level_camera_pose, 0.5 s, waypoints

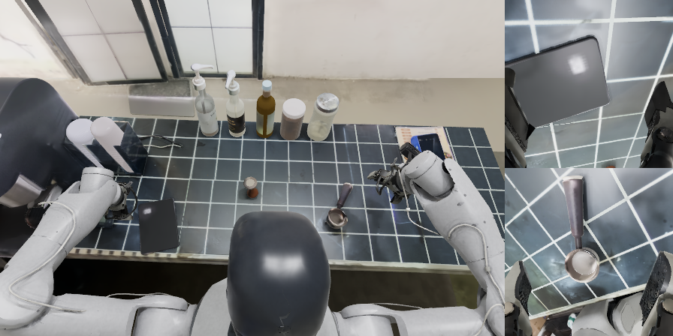R 406 860 385, -7 95 32, 78 25 -58, 96. L -443 964 370, -7 98 19, 0 -19 98, 98. Camera 1070, -1 89 47, 100 1 0
R601715346493595532578525442096 L389741343493598519500481598098

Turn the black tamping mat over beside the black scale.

R601715346493595531578525442096 L417754347503599486477514596099
